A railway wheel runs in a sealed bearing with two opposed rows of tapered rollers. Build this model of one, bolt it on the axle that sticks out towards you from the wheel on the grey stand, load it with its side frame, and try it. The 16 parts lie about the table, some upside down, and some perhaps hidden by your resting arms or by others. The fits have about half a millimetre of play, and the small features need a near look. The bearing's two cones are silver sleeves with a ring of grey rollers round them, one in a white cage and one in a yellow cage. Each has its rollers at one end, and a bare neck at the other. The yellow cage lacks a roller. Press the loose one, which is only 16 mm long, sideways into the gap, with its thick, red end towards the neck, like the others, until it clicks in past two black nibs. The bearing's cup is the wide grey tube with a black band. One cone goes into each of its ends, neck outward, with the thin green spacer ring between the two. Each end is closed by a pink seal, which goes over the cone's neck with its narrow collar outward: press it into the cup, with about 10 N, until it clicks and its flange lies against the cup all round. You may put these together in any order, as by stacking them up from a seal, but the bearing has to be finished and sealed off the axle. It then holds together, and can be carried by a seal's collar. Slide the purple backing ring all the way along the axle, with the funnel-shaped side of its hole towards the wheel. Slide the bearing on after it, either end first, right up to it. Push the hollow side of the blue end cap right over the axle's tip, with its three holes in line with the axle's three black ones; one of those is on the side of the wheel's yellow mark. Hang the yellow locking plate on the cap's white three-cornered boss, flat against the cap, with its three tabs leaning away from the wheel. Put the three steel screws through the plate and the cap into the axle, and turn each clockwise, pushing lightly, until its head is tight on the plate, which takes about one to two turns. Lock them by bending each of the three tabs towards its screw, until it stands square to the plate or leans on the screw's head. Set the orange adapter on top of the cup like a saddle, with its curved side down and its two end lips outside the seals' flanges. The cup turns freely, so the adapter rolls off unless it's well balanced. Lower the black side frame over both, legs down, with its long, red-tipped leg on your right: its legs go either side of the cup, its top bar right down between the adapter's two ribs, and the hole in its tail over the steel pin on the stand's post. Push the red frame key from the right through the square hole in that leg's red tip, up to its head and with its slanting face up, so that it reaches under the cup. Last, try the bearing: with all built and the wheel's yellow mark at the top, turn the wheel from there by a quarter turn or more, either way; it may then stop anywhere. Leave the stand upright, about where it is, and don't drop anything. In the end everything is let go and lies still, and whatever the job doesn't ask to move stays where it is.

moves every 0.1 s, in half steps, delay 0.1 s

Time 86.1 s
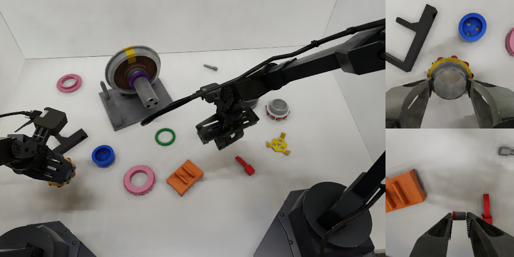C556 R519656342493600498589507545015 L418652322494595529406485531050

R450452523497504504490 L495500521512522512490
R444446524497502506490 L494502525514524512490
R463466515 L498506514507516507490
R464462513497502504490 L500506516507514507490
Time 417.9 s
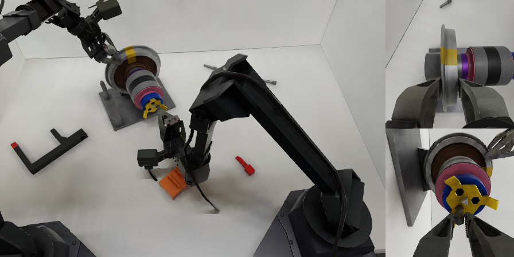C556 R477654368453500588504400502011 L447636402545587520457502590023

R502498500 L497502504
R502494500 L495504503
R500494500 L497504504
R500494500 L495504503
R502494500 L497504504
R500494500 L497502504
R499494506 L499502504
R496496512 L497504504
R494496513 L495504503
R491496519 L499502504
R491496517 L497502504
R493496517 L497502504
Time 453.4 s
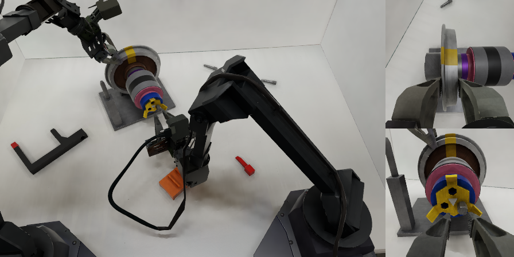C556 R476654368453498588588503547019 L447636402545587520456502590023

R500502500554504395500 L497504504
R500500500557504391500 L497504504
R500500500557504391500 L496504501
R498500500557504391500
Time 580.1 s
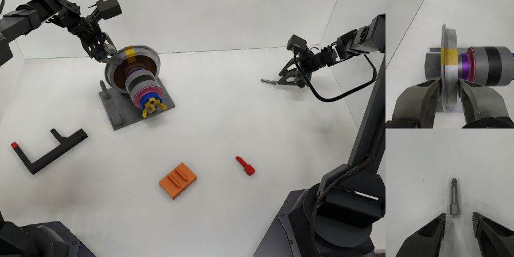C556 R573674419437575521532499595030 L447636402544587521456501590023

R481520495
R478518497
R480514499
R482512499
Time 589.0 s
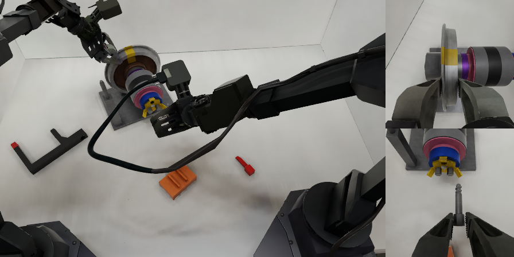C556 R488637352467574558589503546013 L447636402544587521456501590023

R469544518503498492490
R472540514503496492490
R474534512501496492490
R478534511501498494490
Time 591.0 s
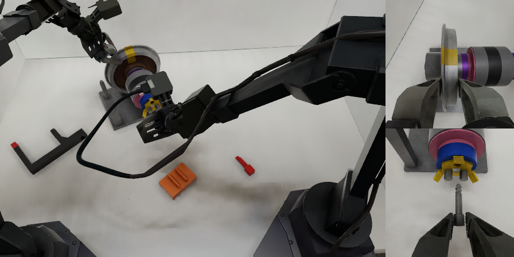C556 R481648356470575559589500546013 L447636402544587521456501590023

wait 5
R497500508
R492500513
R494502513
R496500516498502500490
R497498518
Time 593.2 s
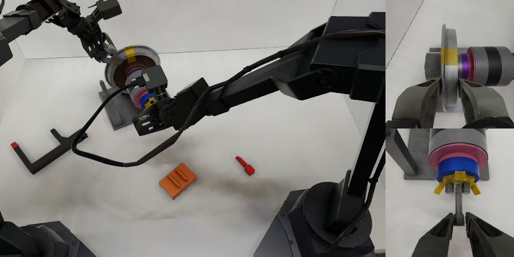C556 R478648361470575559589500545013 L447636402544587521456501590023

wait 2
R497498504
R497500504
R497500510
R496502514
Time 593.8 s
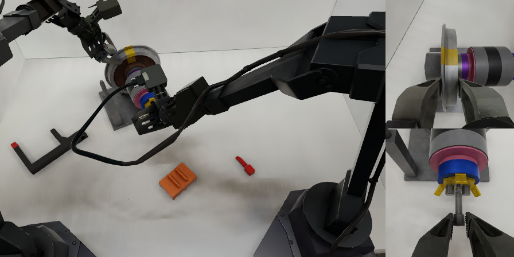C556 R477647361470575559589500546013 L447636402544587521456501590023

R496502512
R497504508
R497502506
R495502503
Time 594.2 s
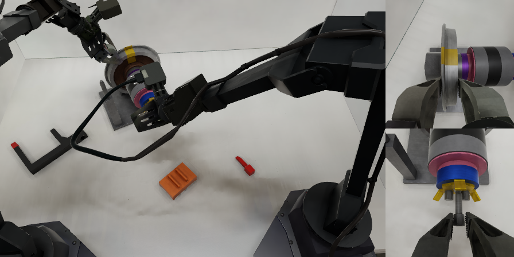C556 R476647363470575559589500546013 L447636402544587521456501590023

hold
hold
hold
R499502506
R494500511
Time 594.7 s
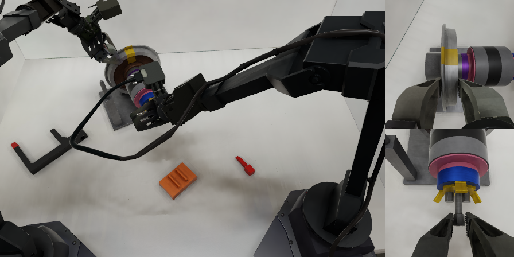C556 R476647364470575559589500546013 L447636402544587521456501590023

R492500515
R493500517
R494502515
R492500515
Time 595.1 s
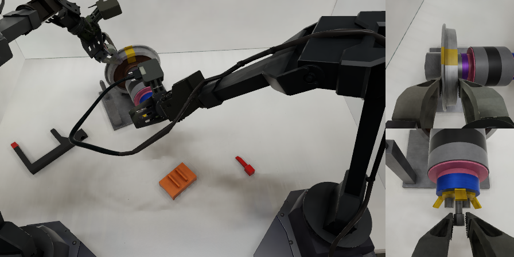C556 R475648366470575559589500546013 L447636402544587521456501590023

R492498515
R494500513
R495498509
R497498506
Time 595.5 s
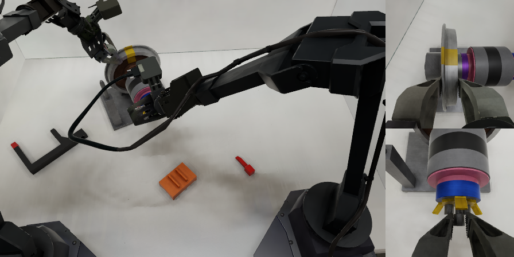C556 R474648368470575559589500546013 L447636402544587521456501590023

hold
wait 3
R500498500502500500514
R500498500502500500512
R498498500500500500509
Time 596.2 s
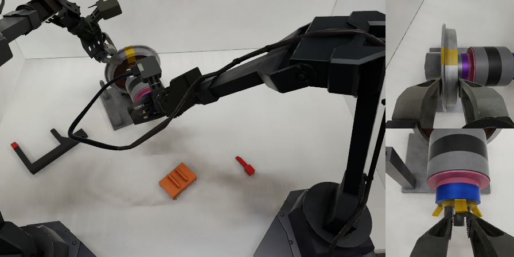C556 R474647369470575559589500546023 L447636402544587521456501590023

hold
hold
hold
R503500496
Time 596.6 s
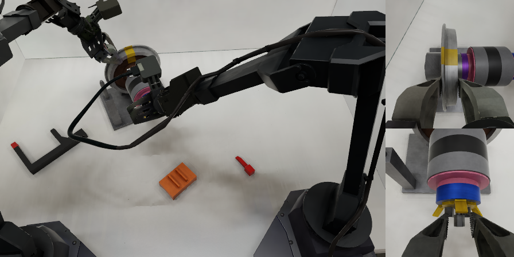C556 R473647368470575559589500546024 L447636402544587521456501590023

R505498495
R509498491506500501500
R510496485510500503500
R511496483519500505500
R508496485527498508500
R504494486535496511500
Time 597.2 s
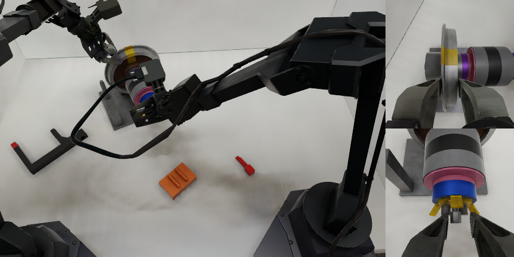C556 R475647368468567567591501542024 L447636402544587521456501590023

R504498488539494512500
R502504486540492514500
R502508486542492515500
R500506484542494515500
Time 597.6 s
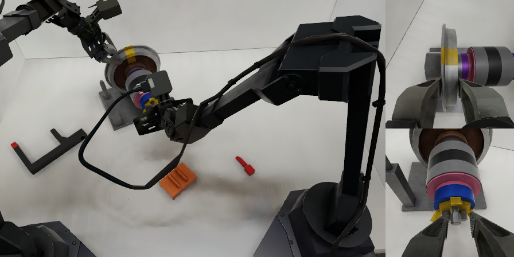C556 R475646368462549578590502543024 L447636402544587521456501590023

R503508482542494515500
R505506483542496517500
R506506485542496517500
R507506483538496514500
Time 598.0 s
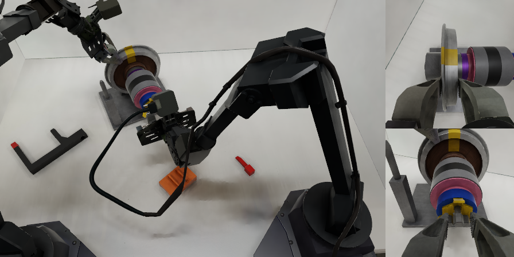C556 R474646367457523587590501544024 L447636402544587521456501590023

R509506483534498513500
R506506485523498510500
R504502488515498506500
R503502490527498466500
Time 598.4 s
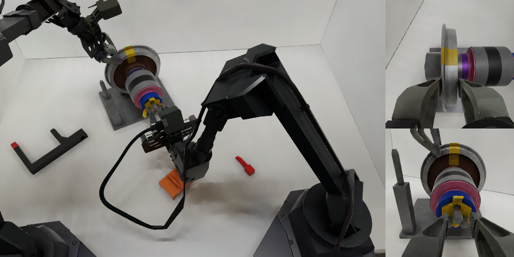C556 R475646366455502589589500545024 L447636402544587521456501590023

R501500492541500427500
R501500494551500405500
R501502494552500401500
R501502492552500401500
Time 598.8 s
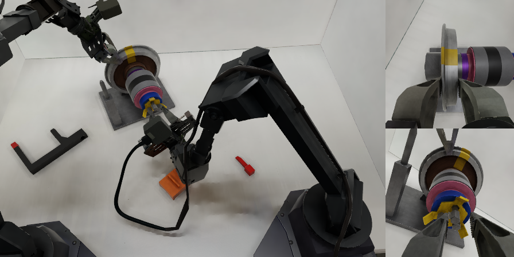C556 R475646365454500589577450540024 L447636402544587521456501590023

R501502494552502401500
R501502494552502401500
R503502494550502400500
R501500492549502402500
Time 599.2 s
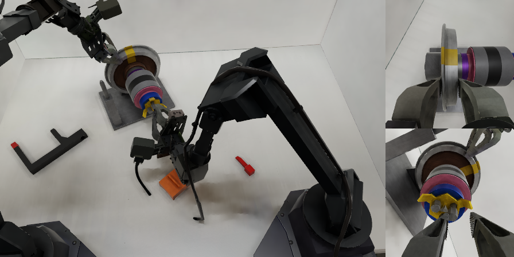C556 R475646365454501589526404514024 L447636402544587521456501590023

R503502494549502402500
R501500492551500403500
R503502494552502401500
R503504494552502401500
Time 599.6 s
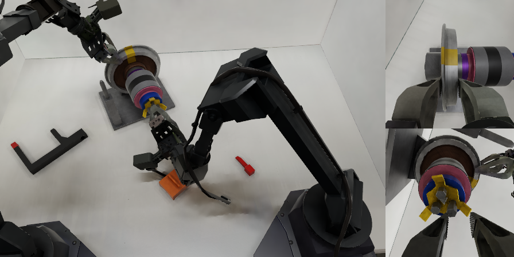C556 R475646365454501589462409481024 L447636402544587521456501590023

R503504494550502400500
R503502494532502438500
R505502497512500475500
R503502494
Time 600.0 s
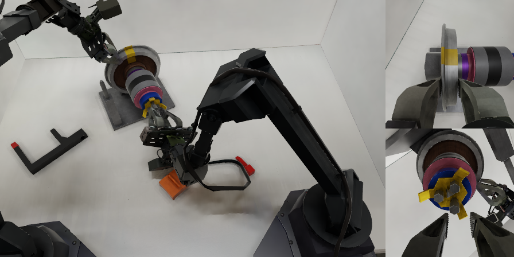C556 R475646365454501589425446462024 L447636402544587521456501590023

R503504494
R505502495
R505502495
R505504497
R503504496
R503502496
R503502496
R503502496
hold
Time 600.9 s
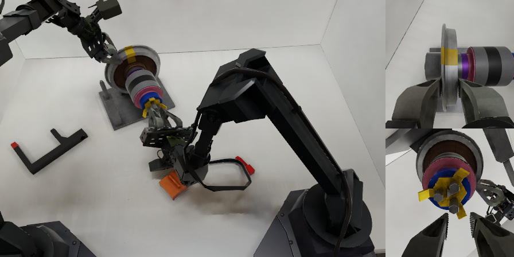C556 R475646365454501589425447461024 L447636402544587521456501590023

hold
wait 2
R502508502499500504509
R501514504497500508509
R499514508497500508500
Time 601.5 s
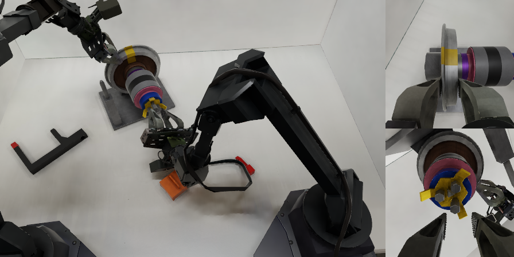C556 R475647364454501589425447461030 L447636402544587521456501590023

R494508515499500506500
R493504519
R495500519499502506500
R491498519499502506500
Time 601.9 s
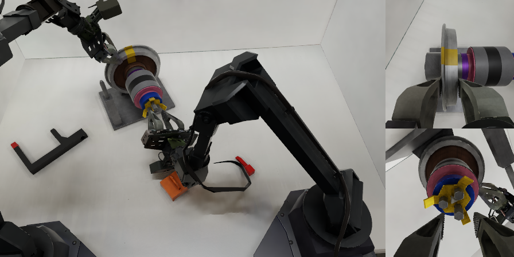C556 R475649365453501588426446461032 L447636402544587521456501590023

R491498521
R491498517
R496498514
R497496510
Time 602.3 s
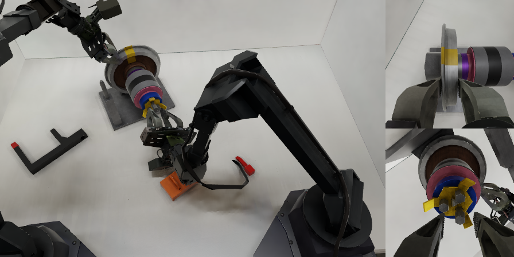C556 R474649367454501589426445462032 L447636402544587521456501590023

R497496508
R497496508
R497498506
R499498506
hold
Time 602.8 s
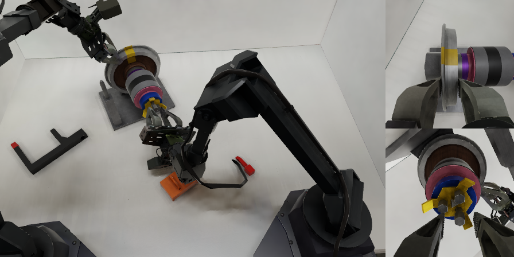C556 R474648368454500589426444462032 L447636402544587521456501590023

hold
hold
R500500500500498500468
R500500500500498500468
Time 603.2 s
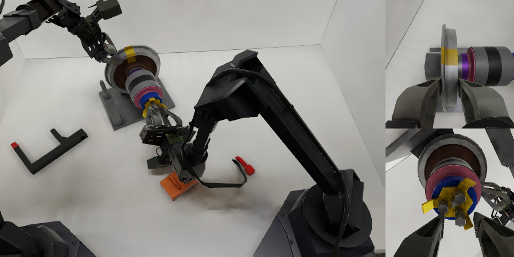C556 R473648368454500589427444462025 L447636402544587521456501590023

R502500500500500500483
R502500500500500500489
R502500500500500500489
R502500500500500500489
R502498500
R502496500
R502496500
hold
R502496500
R502496500
R499494504
R497496506
R497498510
R496496514
R494498511
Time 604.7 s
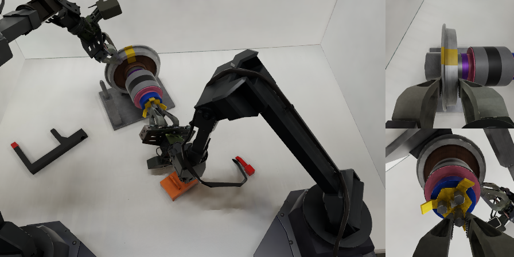C556 R473648368453500588427444461012 L447636402544587521456501590023

R496498512
R496498512
R497496510
R497496510
R496496512
R496496512
R495496509
R497498510
R496496512
R498498512
R497496510
R496498512
R497496510
R497496510
R497496508
R499496504
R499496504480502537490
R499496506460500575490
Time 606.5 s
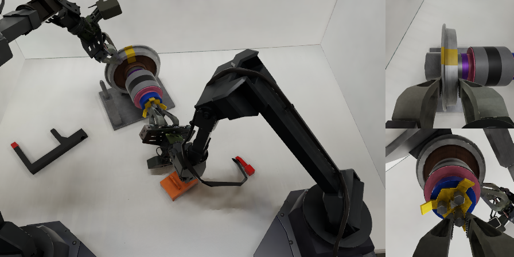C556 R473648368453500588429441462012 L447636402544587521456501590023

R499498506449500595490
R499498504448500599490
R499498504448500601490
R499500504448500601490
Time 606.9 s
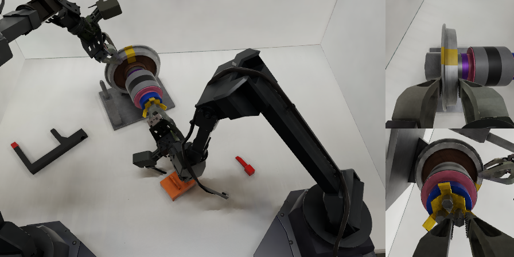C556 R473648368452500588477404487012 L447636402544587521456501590023

R501500504446500599490
R501502504446498599490
R501502504446500599490
R503504505446500599490
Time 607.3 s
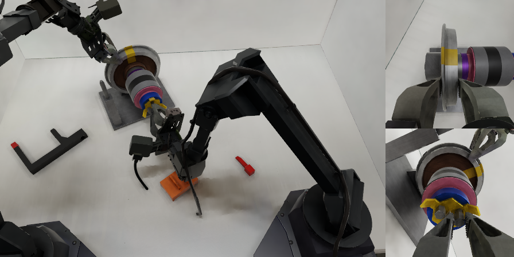C556 R473648368452499588541411521012 L447636402544587521456501590023

R502504502446498599490
R502504502446498599490
R502504502446498599490
R504504503447498597490
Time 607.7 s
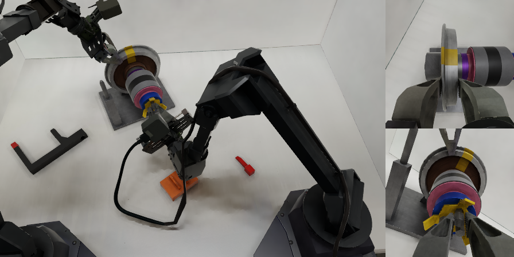C556 R473648369453498588583466543012 L447636402544587521456501590023

R499504504467498560490
R499504508487500522490
R497504506476500541490
R499506504458498575490
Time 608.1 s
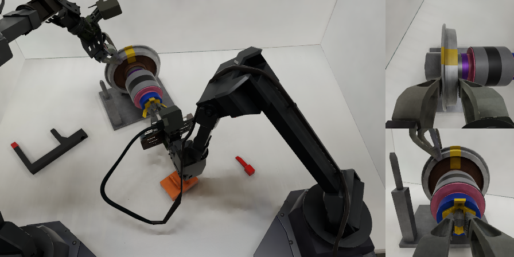C556 R473648369453498588588513546012 L447636402544587521456501590023

R499504504449498593490
R497504504449498597490
R498504502449498597490
R498504502449498597490
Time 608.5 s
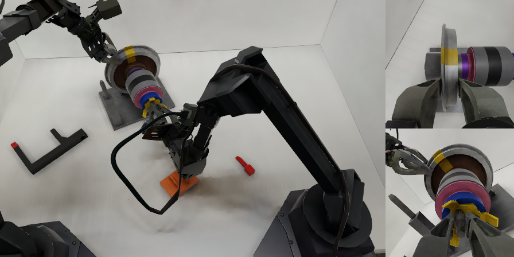C556 R473648370454499589558576531012 L447636402544587521456501590023

R498504500449496595490
R496504499449496595490
R496504499449496595490
R496504499451498596490
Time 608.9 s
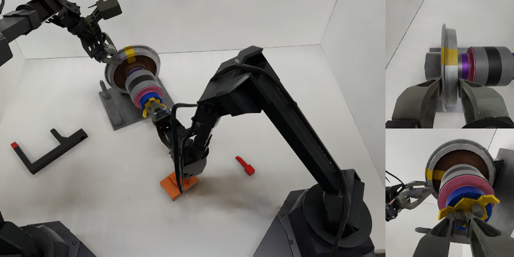C556 R473648370454500589505600503012 L447636402544587521456501590023

R496504499451498596490
R496502499451498598490
R496504497451498596490
R496502497451498596490
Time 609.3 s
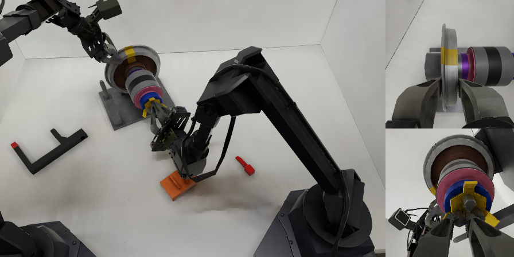C556 R473648370454500589445578471012 L447636402544587521456501590023

R496502499471498560490
R496502499488500523490
R496502499
hold
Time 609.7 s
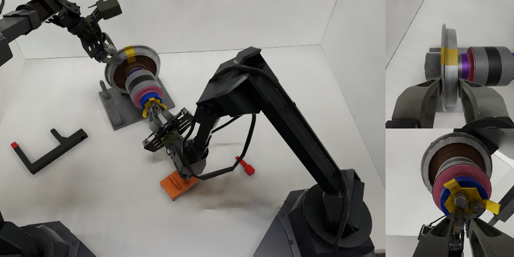C556 R473648369454501589423549459012 L447636402544587521456501590023

hold
hold
hold
hold
hold
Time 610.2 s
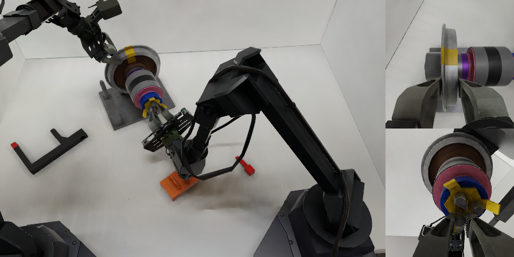C556 R473648370454501589422548460012 L447636402544587521456501590023

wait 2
R500500498
R502500500502500498514
R502500500502500498508
R500500500500500500505
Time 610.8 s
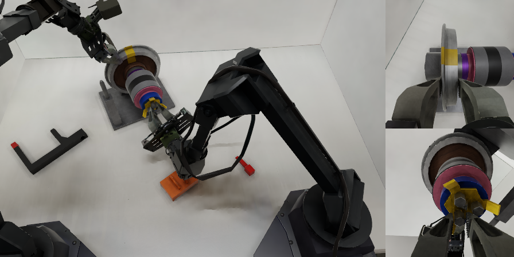C556 R473648370454500589422549460021 L447636402544587521456501590023

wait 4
R503498494
R506498489
R508496487
R507494481
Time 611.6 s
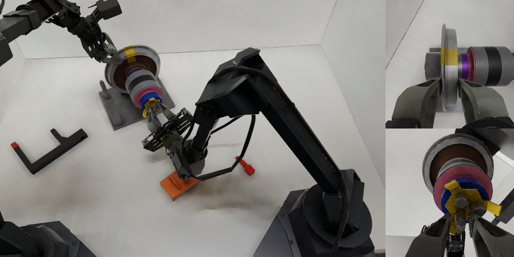C556 R473648370455500589422549461020 L447636402544587521456501590023

R507490479
R507490481
R504488488522498461500
R501488492542500421500
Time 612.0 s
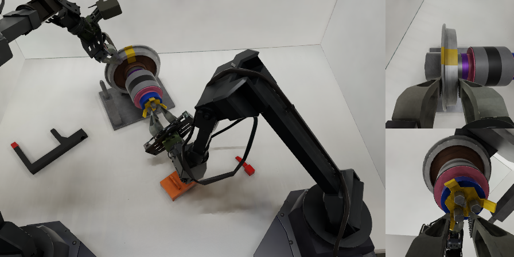C556 R474649367455501589425554461020 L447636402544587521456501590023

R501486496554502399500
R501486496556502395500
R502486498556502395500
R503490496557502393500
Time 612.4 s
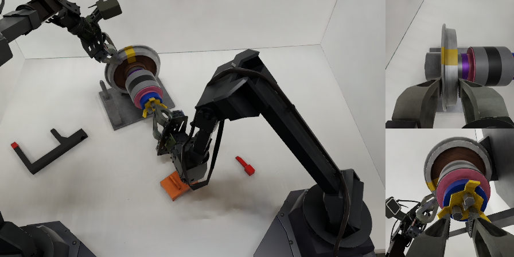C556 R474649367455500589484598492020 L447636402544587521456501590023

R503488496557502393500
R502488498557502393500
R502486498557502393500
R502488498555502393500
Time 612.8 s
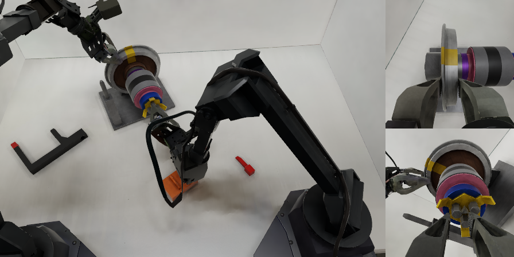C556 R474649367454500589545586523020 L447636402544587521456501590023

R504488499555502393500
R504488499556504395500
R504490499556504395500
R503490496554502395500
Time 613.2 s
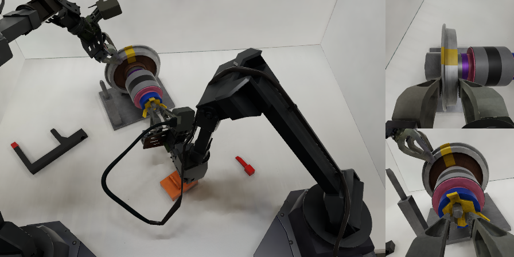C556 R475649367454500589588513546020 L447636402544587521456501590023

R501492496554502395500
R501490496554502395500
R499490496554502395500
R499490494554502397500
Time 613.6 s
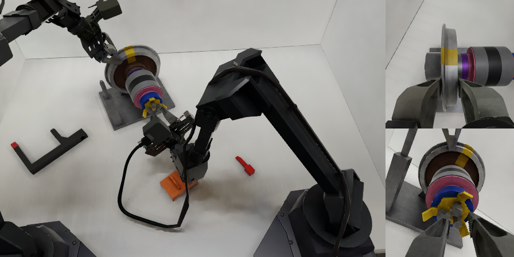C556 R475649367454500589574444538020 L447636402544587521456501590023

R499490494554502397500
R497488493554502397500
R499490496554502397500
R497490495554502397500
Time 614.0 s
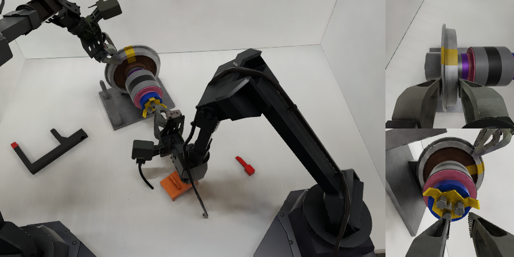C556 R475648367454501589515401508020 L447636402544587521456501590023

R497490495554502399500
R497492495554500399500
R495490495554500397500
R497494495554502395500
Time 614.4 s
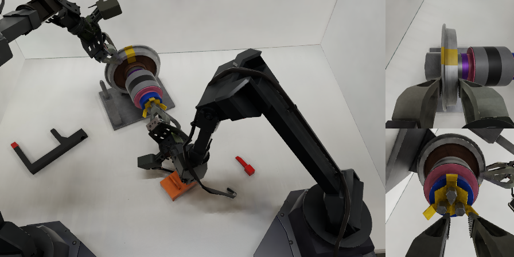C556 R475648367454501589448419473020 L447636402544587521456501590023

R500496498534502438500
R498494498512500477500
R499496496
R496496497
